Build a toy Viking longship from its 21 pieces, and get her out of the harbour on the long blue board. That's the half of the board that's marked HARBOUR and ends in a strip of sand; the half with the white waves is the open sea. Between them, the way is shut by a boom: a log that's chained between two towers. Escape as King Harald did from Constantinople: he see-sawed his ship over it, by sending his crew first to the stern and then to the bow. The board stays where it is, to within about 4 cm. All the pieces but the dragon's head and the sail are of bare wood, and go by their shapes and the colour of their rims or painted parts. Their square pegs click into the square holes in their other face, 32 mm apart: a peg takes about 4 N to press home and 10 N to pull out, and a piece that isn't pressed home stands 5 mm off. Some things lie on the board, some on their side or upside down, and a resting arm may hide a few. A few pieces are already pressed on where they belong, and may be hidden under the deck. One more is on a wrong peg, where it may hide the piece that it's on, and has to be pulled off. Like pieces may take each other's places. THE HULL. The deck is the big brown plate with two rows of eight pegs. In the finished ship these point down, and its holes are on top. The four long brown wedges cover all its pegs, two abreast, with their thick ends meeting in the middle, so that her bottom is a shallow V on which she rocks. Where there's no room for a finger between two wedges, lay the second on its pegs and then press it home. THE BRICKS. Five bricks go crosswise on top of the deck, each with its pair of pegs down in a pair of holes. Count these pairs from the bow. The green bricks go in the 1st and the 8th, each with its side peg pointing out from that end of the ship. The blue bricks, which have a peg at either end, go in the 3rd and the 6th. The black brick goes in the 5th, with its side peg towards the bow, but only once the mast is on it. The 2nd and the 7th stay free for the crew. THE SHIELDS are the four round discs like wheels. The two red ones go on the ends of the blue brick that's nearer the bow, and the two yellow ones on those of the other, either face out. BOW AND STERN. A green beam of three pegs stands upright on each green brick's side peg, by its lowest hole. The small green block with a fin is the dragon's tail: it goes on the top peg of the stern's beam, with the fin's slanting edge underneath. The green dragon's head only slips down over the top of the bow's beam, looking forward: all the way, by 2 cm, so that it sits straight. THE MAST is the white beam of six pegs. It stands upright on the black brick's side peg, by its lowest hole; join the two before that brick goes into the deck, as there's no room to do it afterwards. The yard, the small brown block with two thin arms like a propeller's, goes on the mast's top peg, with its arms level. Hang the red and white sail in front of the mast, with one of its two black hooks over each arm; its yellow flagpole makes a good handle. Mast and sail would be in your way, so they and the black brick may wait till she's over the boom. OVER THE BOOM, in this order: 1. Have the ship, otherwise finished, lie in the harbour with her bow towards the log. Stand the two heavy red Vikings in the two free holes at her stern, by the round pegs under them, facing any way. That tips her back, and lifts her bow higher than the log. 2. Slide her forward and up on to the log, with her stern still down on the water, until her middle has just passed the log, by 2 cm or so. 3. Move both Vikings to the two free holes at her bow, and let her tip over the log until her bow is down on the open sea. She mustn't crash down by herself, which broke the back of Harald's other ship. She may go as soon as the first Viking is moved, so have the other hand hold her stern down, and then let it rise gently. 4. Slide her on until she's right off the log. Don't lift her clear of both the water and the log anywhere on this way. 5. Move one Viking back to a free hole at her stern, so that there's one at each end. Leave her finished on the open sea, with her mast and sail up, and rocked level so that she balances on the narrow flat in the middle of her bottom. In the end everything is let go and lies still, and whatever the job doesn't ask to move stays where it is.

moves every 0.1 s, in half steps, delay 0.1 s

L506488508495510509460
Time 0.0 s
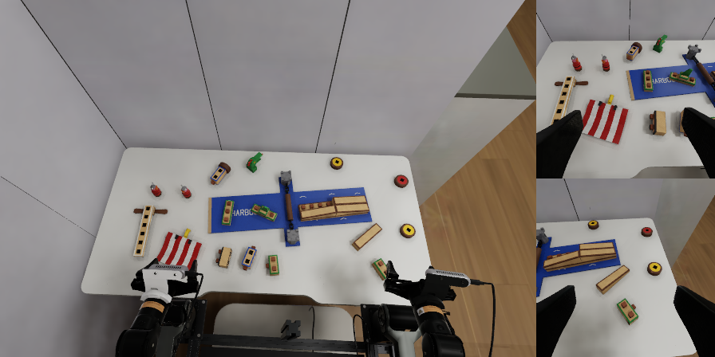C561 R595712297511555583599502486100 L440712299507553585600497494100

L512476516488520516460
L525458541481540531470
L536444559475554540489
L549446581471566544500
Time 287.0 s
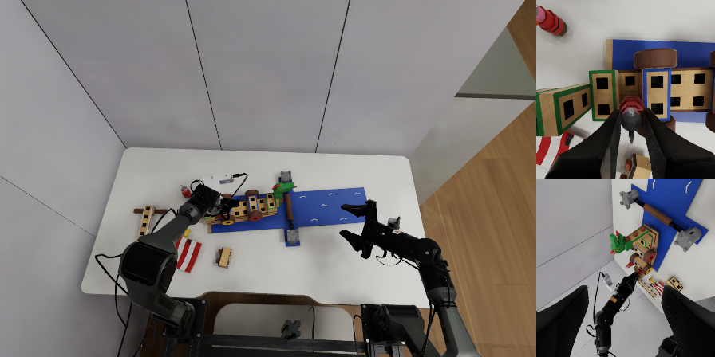C561 R553707328433549556502576435074 L458749352495597525599501513022

L501508501
L501508501
L500508500
L501508501
L501508501
L503506500
L503506500
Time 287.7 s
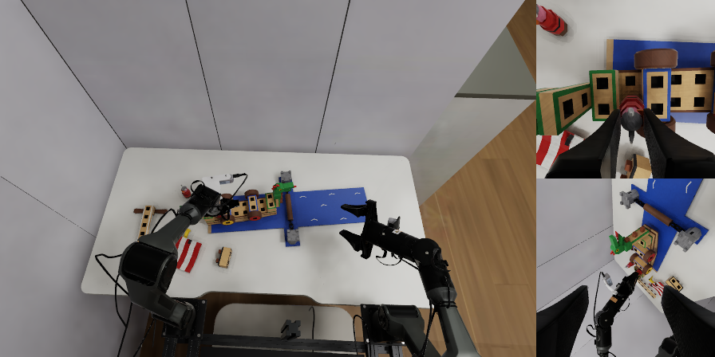C561 R553707328433549556502576435074 L457750352495597525599502514022

L503504500
hold
L499496499
L499496499
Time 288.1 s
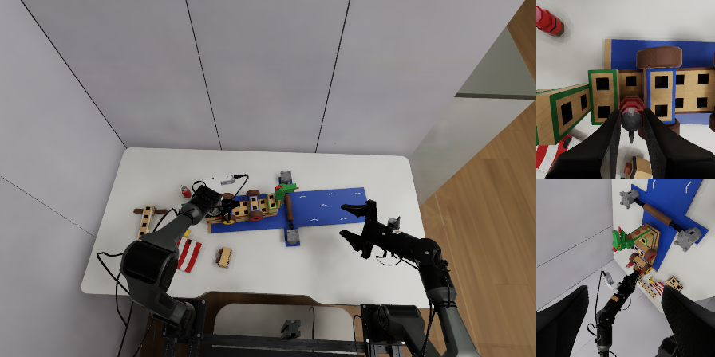C561 R553707328433549556502576435074 L458751352495597526599502513022

hold
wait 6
L499498499500500500514
L499498499500500500512
L497498500500500500508
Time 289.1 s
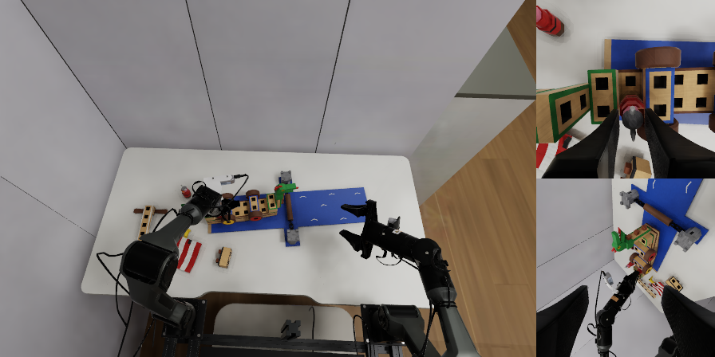C561 R553707328433549556502576435074 L458751352495596526599501513028

hold
hold
hold
L500476494
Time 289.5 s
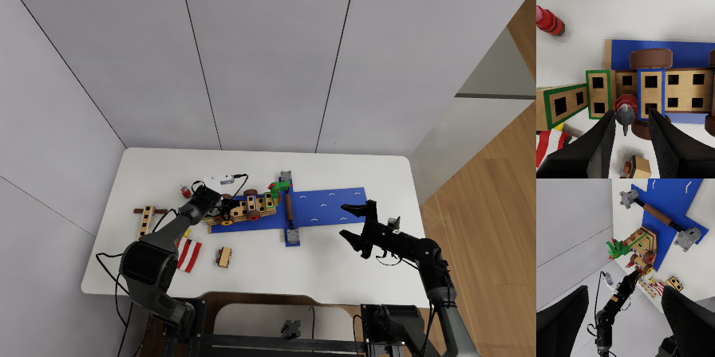C561 R553707328433549556502576435074 L458750352495596526599501513032

L501450487
L492412500508490497514
L482388514514484494514
L448400550517460493507
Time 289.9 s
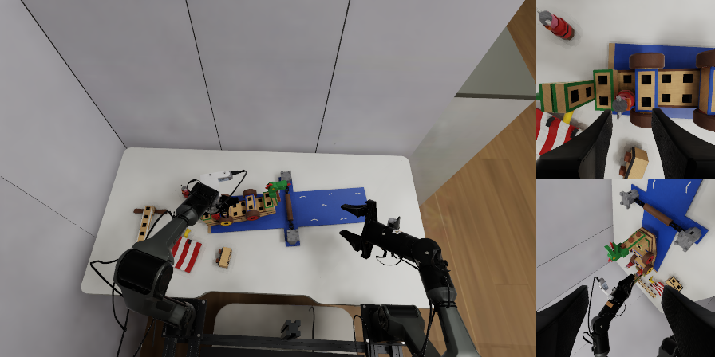C561 R553707328433549556502576435074 L458741352496596529599500515042

L415422580515440492500
L384474595505426494500
L367520596497424497500
L374574575485434502500
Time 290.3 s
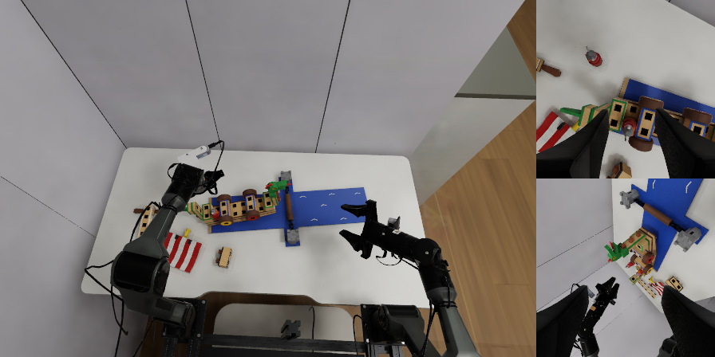C561 R553707328433549556502576435074 L445728366491593535589492545045

L387608558476444503500
L418612534479462503500
L445602520483476504500
L469562510492490503500
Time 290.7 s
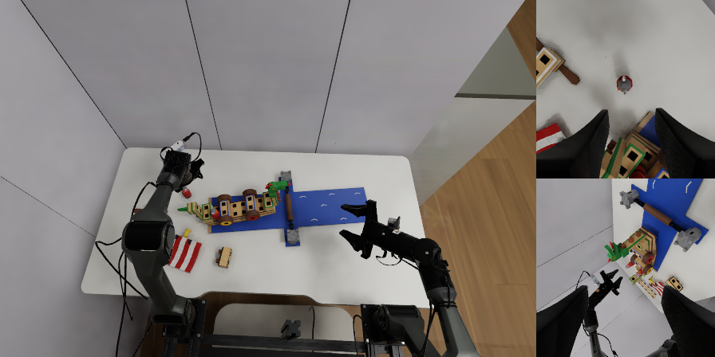C561 R553707328433549556502576435074 L429744375482596520571499570045

L484530509
L491508508
L492504506
L492506503
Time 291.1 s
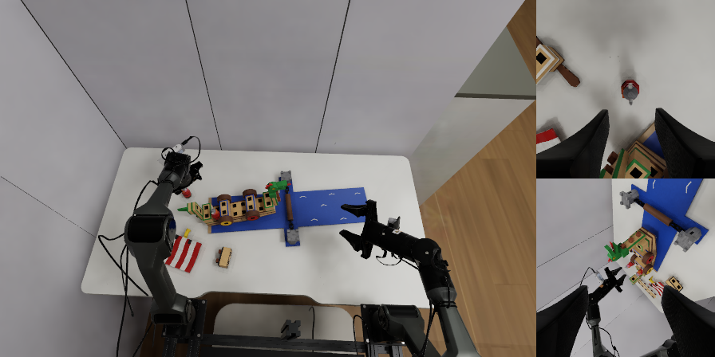C561 R553707328433549556502576435074 L427749376481597517569500572045

L492506503
L495506503
L496504502
hold
hold
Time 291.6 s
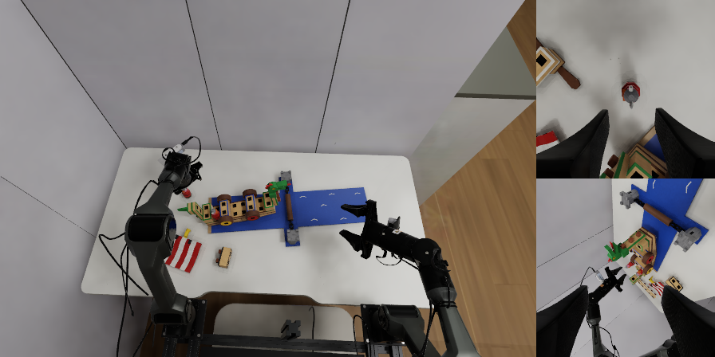C561 R553707328433549556502576435074 L426750376481597517569501572045

hold
L496518504
L493536507
L492550509
L492556506
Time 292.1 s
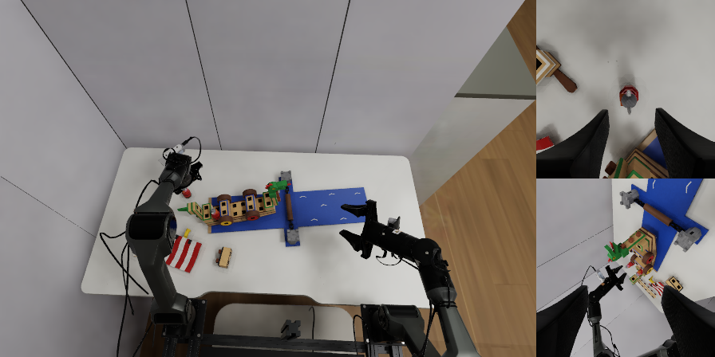C561 R553707328433549556502576435074 L426753378480596518570500572045

L492556500
L490554499
L493536496
L497520495
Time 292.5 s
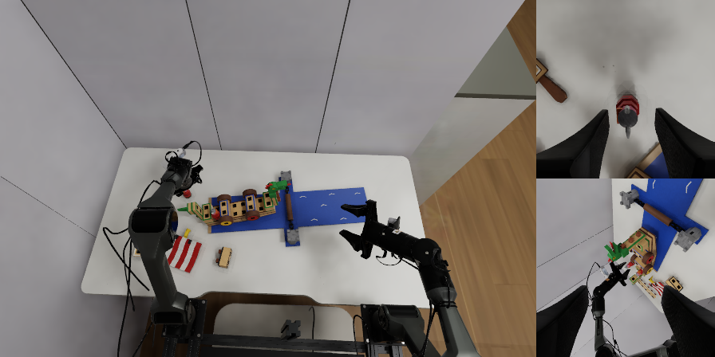C561 R553707328433549556502576435074 L424761380480596519569500572045

L500510492496498499463
L501508490496498499463
L501506490497498500478
L500504492497500500489
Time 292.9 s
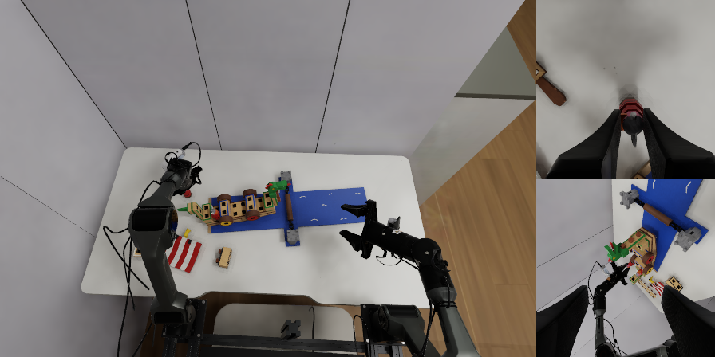C561 R553707328433549556502576435074 L423762380480596518569500572021

L501504493497500500489
L501504493497500500489
L501482493
L501458493
L518426486497510497490
L537396485502518494490
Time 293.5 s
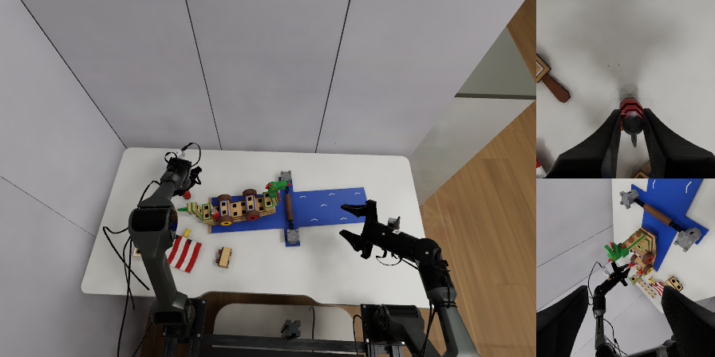C561 R553707328433549556502576435074 L423761378480597515569503573021

L575384473509536487490
L607388458512550484490
L622404438512560481490
L623418422509562481490
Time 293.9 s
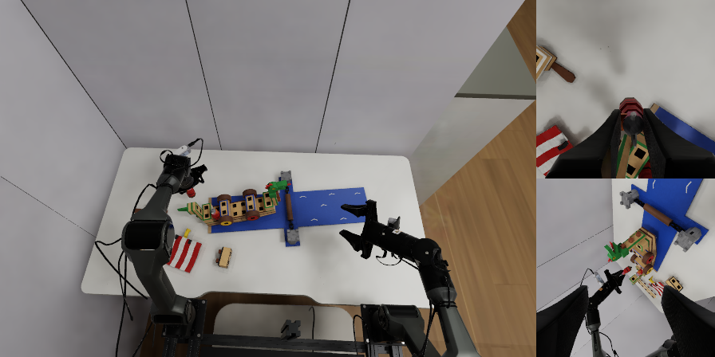C561 R553707328433549556502576435074 L434745372489597520581497558021

L601458435509550484490
L581492451511538488490
L551522479509522492490
L533534500510512495490
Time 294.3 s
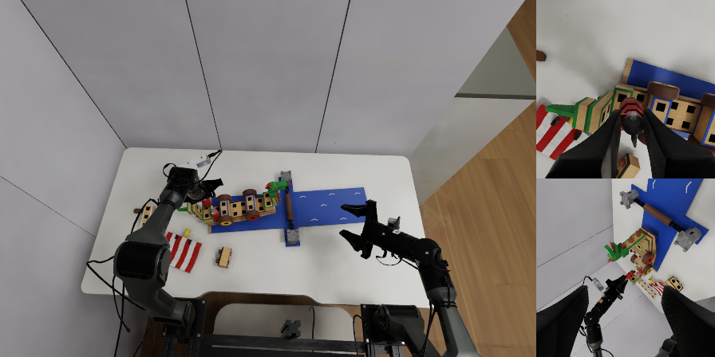C561 R553707328433549556502576435074 L448741359502598522593490535021

L519516512510504495490
L516504512507502495490
L514502505
L513494506
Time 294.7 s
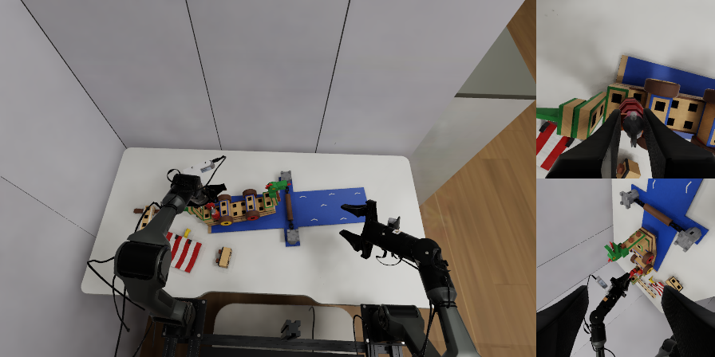C561 R553707328433549556502576435074 L450744359504597524594488533021

L512494508
L513494506
L510494506
L506494505
L503496505
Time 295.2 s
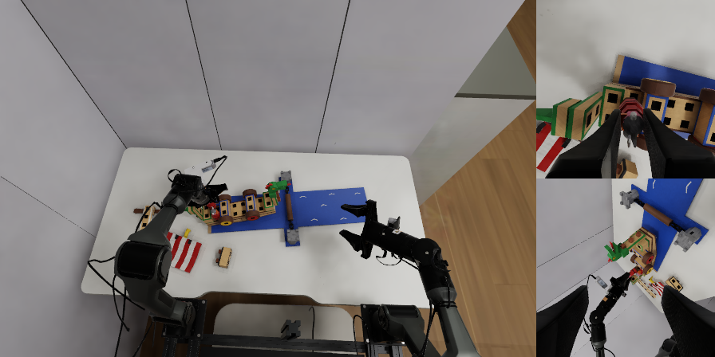C561 R553707328433549556502576435074 L451744359505597525594487532021

L502496504
L500496503
L500496503
L500496503
L500496503
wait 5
L500500503503500497490
L503500505505500494490
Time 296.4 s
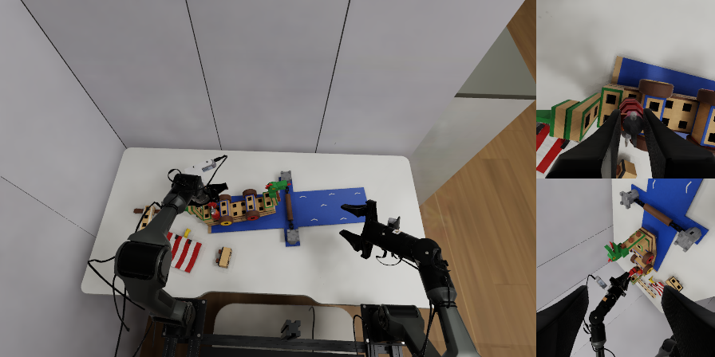C561 R553707328433549556502576435074 L451744360505597526594486532021

L502500504504500496490
hold
L494504498
L493504496
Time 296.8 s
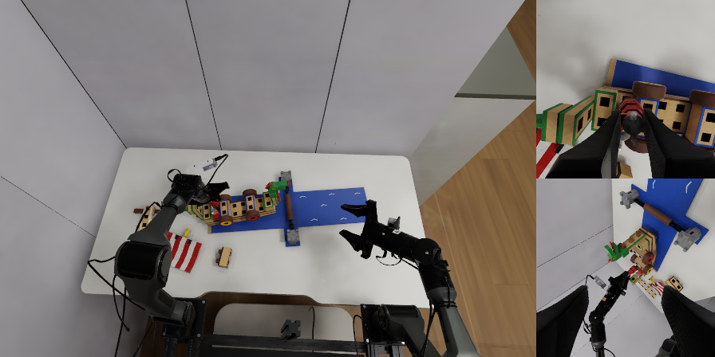C561 R553707328433549556502576435074 L453744361508596528594483531021

L493504496
L496504496
L496502496
hold
hold
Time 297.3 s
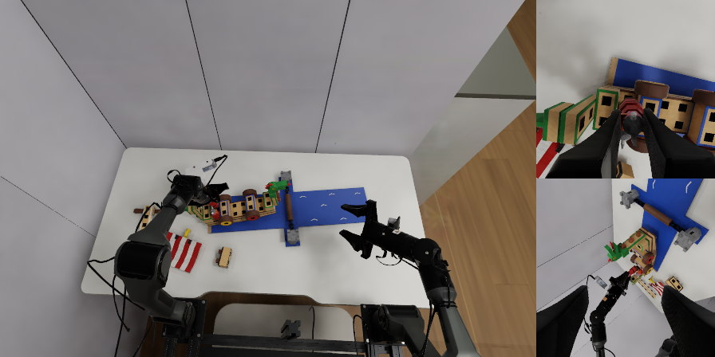C561 R553707328433549556502576435074 L452744360508596527594484531021

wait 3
L499502501
L499504501
L499504501
L500506503499500499490
L500508503
